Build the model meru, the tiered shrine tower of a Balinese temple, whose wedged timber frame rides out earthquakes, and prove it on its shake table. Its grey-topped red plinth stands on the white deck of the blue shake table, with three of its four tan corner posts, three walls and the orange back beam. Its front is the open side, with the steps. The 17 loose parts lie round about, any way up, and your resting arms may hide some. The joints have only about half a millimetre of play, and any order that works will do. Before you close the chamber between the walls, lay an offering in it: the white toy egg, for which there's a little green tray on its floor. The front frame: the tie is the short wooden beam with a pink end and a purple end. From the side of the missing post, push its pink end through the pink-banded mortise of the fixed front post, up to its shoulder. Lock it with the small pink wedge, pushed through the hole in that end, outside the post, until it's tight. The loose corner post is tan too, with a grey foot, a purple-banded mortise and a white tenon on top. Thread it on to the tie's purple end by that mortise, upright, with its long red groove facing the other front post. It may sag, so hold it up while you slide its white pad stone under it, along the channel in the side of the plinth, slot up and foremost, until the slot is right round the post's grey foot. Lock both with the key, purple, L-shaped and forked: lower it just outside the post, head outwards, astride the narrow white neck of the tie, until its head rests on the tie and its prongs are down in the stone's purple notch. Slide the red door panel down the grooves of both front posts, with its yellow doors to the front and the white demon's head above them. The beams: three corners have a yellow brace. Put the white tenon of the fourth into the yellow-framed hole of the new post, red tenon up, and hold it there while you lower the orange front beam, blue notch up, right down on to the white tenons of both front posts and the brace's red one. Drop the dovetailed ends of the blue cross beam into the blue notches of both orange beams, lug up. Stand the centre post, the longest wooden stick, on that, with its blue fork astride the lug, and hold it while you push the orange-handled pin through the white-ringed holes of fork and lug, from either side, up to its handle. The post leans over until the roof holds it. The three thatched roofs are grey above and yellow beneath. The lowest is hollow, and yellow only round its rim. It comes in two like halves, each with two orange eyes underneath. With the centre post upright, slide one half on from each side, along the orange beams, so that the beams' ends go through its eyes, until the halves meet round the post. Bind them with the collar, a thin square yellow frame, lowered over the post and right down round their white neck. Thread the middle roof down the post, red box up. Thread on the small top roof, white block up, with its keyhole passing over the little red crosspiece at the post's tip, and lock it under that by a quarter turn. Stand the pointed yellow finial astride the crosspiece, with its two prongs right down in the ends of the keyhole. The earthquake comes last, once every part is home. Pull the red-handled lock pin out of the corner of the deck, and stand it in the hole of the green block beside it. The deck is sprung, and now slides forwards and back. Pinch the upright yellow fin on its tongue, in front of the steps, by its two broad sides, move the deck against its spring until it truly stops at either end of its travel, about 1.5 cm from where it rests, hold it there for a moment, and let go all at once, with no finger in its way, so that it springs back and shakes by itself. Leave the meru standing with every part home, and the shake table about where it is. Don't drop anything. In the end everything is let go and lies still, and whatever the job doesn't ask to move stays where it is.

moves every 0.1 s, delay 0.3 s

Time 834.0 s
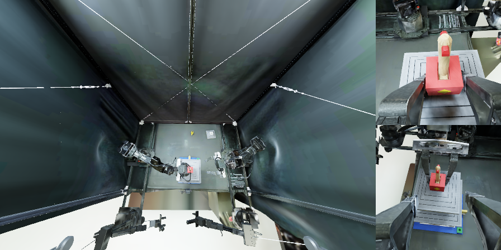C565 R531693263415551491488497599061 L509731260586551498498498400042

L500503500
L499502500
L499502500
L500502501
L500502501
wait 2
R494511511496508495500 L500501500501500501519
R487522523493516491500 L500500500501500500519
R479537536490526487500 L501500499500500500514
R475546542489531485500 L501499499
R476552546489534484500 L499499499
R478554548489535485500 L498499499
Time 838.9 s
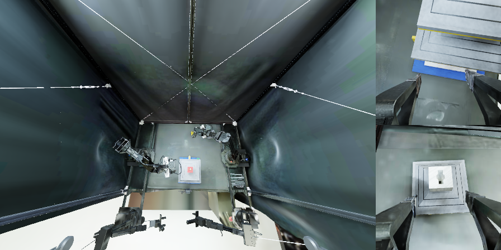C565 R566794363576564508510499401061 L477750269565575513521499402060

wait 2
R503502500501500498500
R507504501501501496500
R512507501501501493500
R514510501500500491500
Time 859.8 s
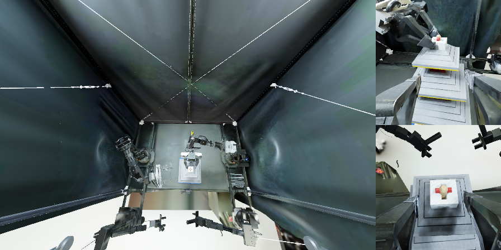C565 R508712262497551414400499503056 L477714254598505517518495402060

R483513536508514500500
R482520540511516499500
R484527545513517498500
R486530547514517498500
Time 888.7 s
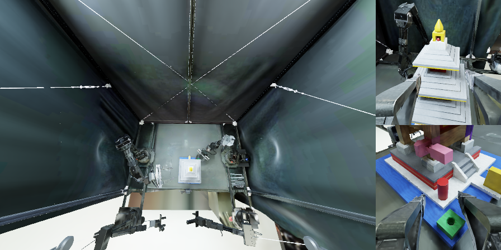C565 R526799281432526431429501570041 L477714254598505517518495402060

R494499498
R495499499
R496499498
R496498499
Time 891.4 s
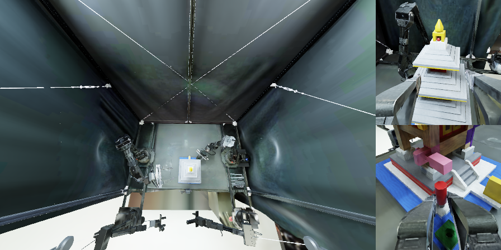C565 R524795280433524430428499569013 L477714254598505517518495402060

R512496516499504498490
R510497513499503498490
R510501512500503497490
R511505510500503495490
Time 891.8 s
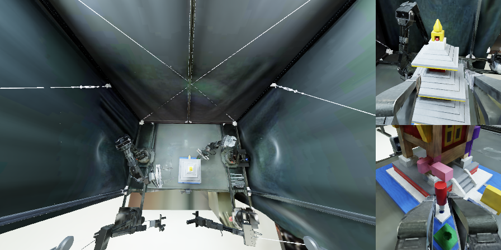C565 R524792282431521431429496570013 L477714254598505517518495402060

R511506511500503495490
R511506510499503495490
R510506507499502495490
R511506506499501495490
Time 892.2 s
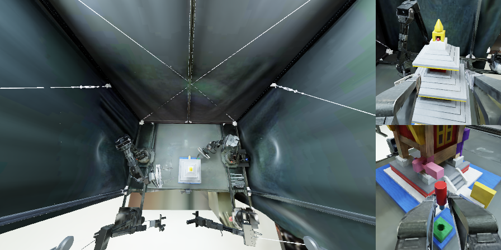C565 R526791286429523433431496572013 L477714254598505517518495402060

R512505506499501496490
R512506506500501496490
R510506504499501496490
R508506502499501496490
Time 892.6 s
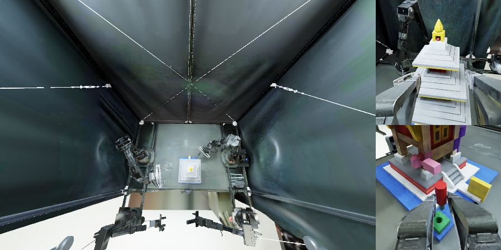C565 R528791288429524433431498572013 L477714254598505517518495402060

R506506501499501497490
R506506501499501497490
R506506501499501497490
R505506501
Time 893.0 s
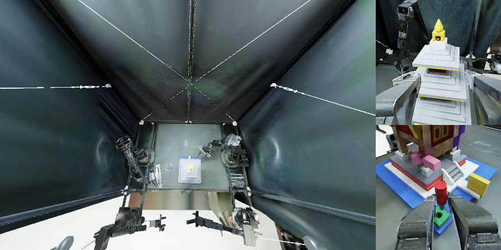C565 R529791289430525434431498572013 L477714254598505517518495402060

R504505501
R503503500
R502503499
R501502500
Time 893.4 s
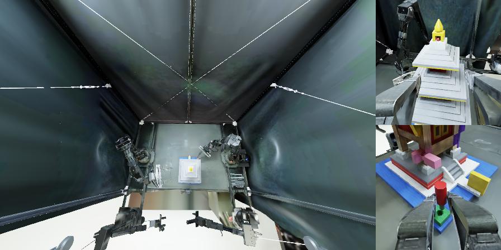C565 R529791289430526434431499573013 L477714254598505517518495402060

hold
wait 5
R500500500499500501490
R500500500499500502490
R501501500498500502490
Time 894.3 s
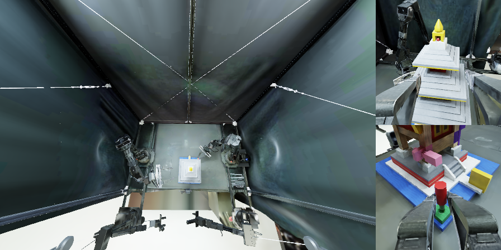C565 R530792289430527434432500573013 L477714254598505517518495402060

R500501500498500503490
R500503501498500503490
R501504500498500502490
R500504501498500502490
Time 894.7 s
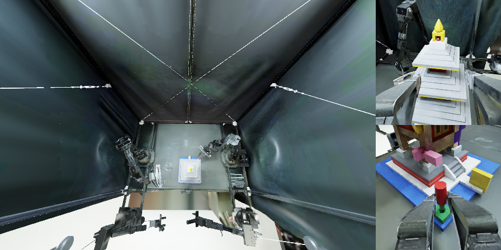C565 R530793289429524433432501573013 L477714254598505517518495402060

R500504502
R500503501499500503490
R499504501499500503490
R500505501
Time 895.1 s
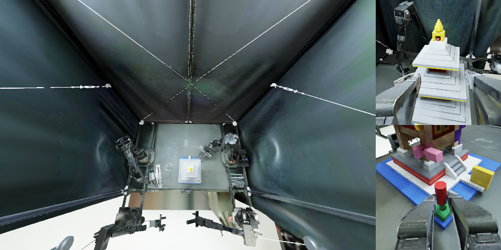C565 R531794289429521433432502573013 L477714254598505517518495402060

R500506502499499501490
R500504502
R499502501
hold
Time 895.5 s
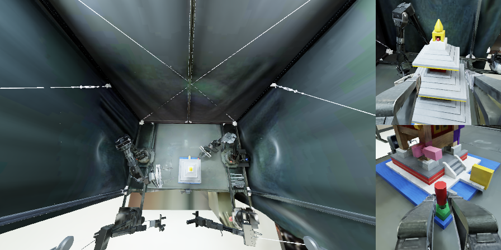C565 R531796290428519433432502573013 L477714254598505517518495402060

hold
hold
hold
hold
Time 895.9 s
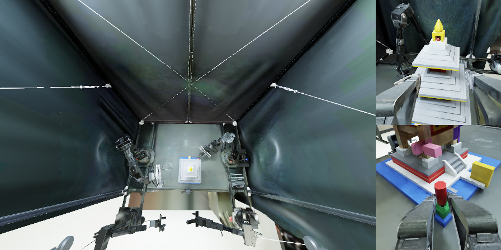C565 R531796290428518433432503573013 L477714254598505517518495402060

hold
hold
R500500500500500500519
R500500500500501500519
R500500501500501500514
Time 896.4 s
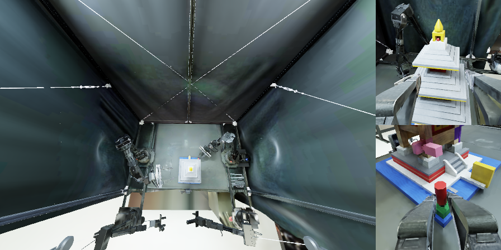C565 R531796290429518432431502573013 L477714254598505517518495402060

hold
hold
hold
hold
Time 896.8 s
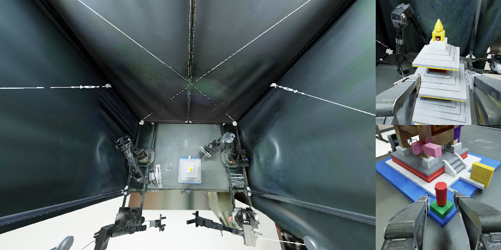C565 R530796290429518432431501573030 L477714254598505517518495402060

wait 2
R502499502
R503499504
R507498509499501500500
R510496513
R513495514500500501500
R515494513500498501500
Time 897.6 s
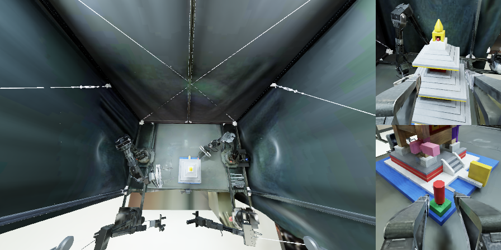C565 R531796292428518433432501573030 L477714254598505517518495402060

R508492510503493502500
R500491508505489503500
R488490509508486505500
R481489511510485506500
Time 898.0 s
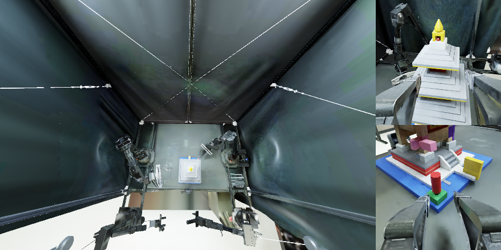C565 R536795296429518432431501572030 L477714254598505517518495402060

R478488512512485505500
R477488510513484505500
R475486508513482504500
R473484505513480503500
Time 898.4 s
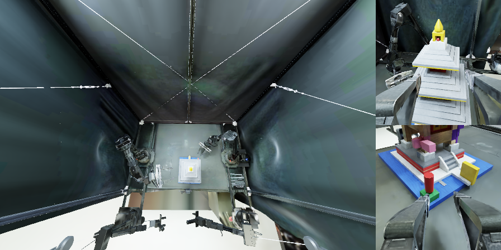C565 R531793300440521423421492560030 L477714254598505517518495402060

R472489499511478498500
R472495494510477494500
R472501492510478490500
R472504492512479489500
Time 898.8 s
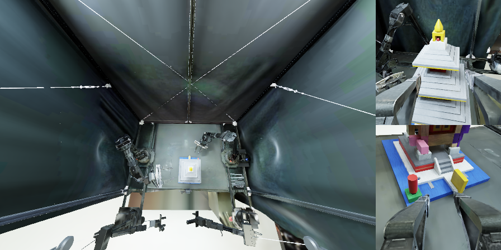C565 R523789303457531415410484539030 L477714254598505517518495402060

R473505494513483490500
R474503496513486492500
R476503499512490494500
R479502501511493496500
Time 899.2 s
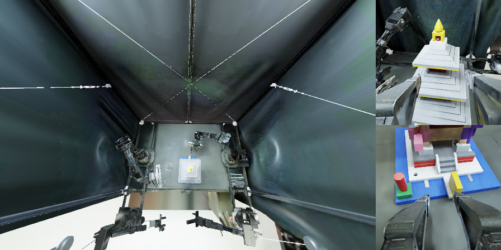C565 R515792300485546413401495514030 L477714254598505517518495402060

R485499501507496499500
R490496500504498501500
R493494499502499502500
R493493499
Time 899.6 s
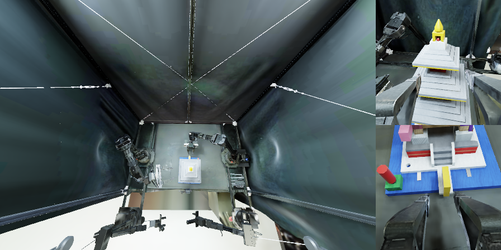C565 R509795301497556417400502505030 L477714254598505517518495402060

R494493498
R494493498
R495495498
R496495498
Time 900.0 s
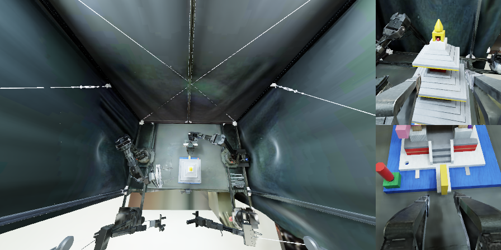C565 R509795301497557418400501504030 L477714254598505517518495402060

R498497499
R499497500
R499497501
R499497501
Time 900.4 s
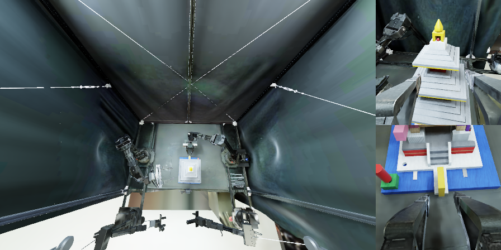C565 R508794300498558418400501503030 L477714254598505517518495402060

R499497501
R499498501
R499498501
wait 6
R499503497
R498506492501500501500
R498509488
R500510484
R502510484
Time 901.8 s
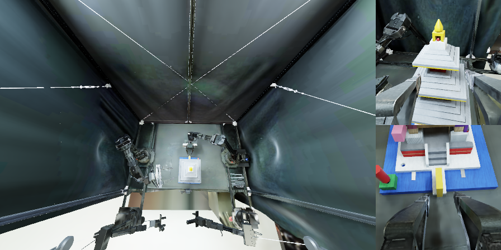C565 R507794300496558419400499505030 L477714254598505517518495402060

R504509486
R505508489
R505508489
R504507490499499499500
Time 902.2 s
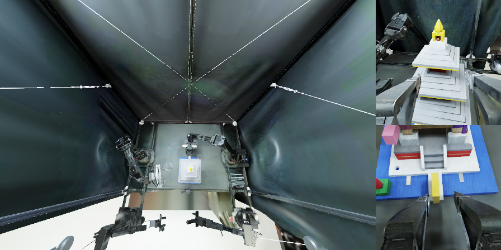C565 R506796296495559419400498505030 L477714254598505517518495402060

R504507491
R506508490498498498500
R506507492498498498500
R505506494
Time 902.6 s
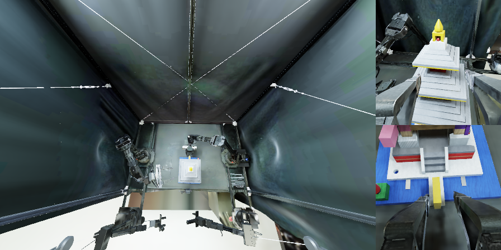C565 R506798294495559419400498505030 L477714254598505517518495402060

R505507496
R505507496
R505507496
R505507496
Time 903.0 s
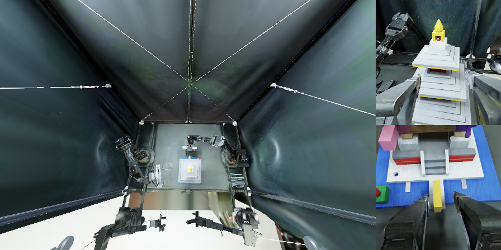C565 R506797293495558419400498504030 L477714254598505517518495402060

R505506496499499498469
R504506497499500498469
R502505498500500499483
R500504500500500500491
R500504501500500499491
R500504500501500500491
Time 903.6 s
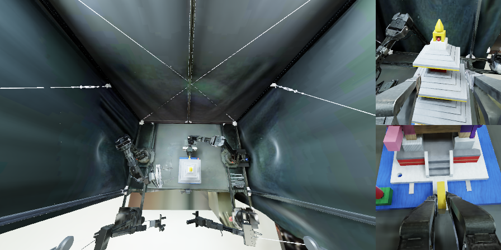C565 R507798292497557418400500503010 L477714254598505517518495402060

R501504501
R500504501
R500504501
R500504502
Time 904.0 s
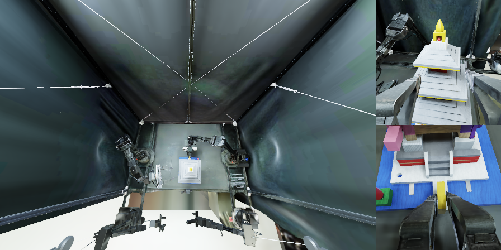C565 R507798292497557418400500504010 L477714254598505517518495402060

R500504501
R500504502
R500504502
R500504501
R501504504
R501503506
R501504509
R502504512501500499491
R502504514
R502505516
R501505518
R501505518
R501505516
R501505516
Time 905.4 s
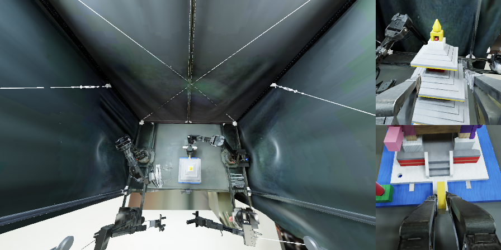C565 R507798294497556417400500503010 L477714254598505517518495402060

R501506517
R501505518
R501506519
R500507520503501500491
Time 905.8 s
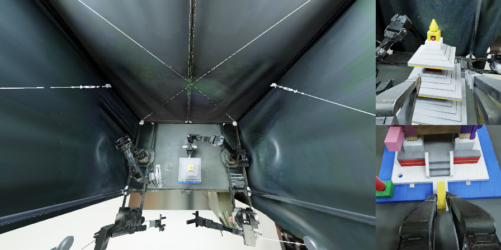C565 R507798295498555417400500502010 L477714254598505517518495402060

R501507518503501500491
R501507517503502501490
R500507518503502501490
R500507517503502501490
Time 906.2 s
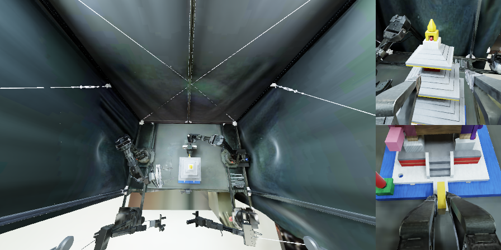C565 R508798296499555416400501502010 L477714254598505517518495402060

R500507517503502501490
R500507517503502501490
R500507517503502501490
R500507517503502501490
R500507518503502501490
R500506517504502501490
R501507518503502500490
R500507518503502501490
R501507517503502501490
R501506518503502501490
R501506520503502501490
R501507522503502501490
R500507523504502501490
R501507522504502501490
R501507523504502501490
R501507523504502501490
R500507522504502501490
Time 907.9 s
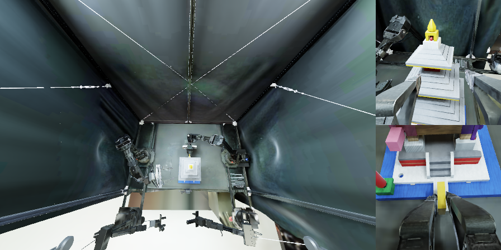C565 R508798296499555416400501501010 L477714254598505517518495402060

R501506522504502501490
R501507522504502501490
R501506522504503501490
R501506523504502501490
R500507522504502501490
R500506522504503501490
R501507522504503501490
R501507522504503501490
R501506522504503501490
R500507523504503501490
R500507523504503501490
R501507522504503501490
R501507522504503501490
R500507523504503501490
R501507522504503501490
R501507522504503501490
R501506523504503501490
R501507522504503501540
R501507522504503501540
R500504519503503500540
R499498507501501501526
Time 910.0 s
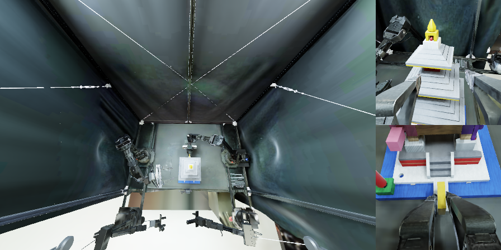C565 R508799297500556417400500501019 L477714254598505517518495402060

R498497498500499501512
R498497495
R498497495
R499498496
